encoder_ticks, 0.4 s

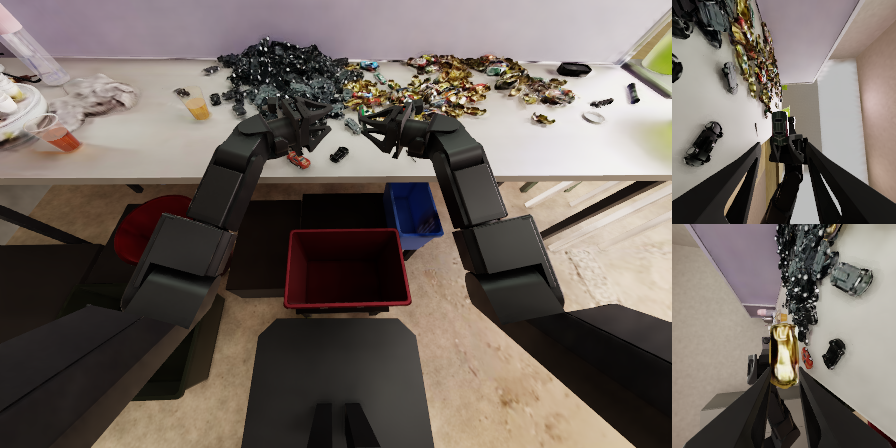R joints -30 12 16 -85 -99 -23 51, 657 -51 105, 46 88 -16, 0 -18 -98, 30. L joints 29 -13 -19 84 107 17 -43, 661 40 117, 51 -86 -4, -4 -7 100, 50. Torso joints 124. Base. Camera 217 27 424, 49 -2 -87, 0 -100 2
1708,2188,2232,1084,921,1790,2631,30,2381,1901,1827,3006,3264,2243,1564,50,124,0,0,2048

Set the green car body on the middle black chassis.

1746,2152,2188,1084,874,1816,2624,27,2379,1936,1831,2990,3265,2233,1580,52,124,0,0,2048
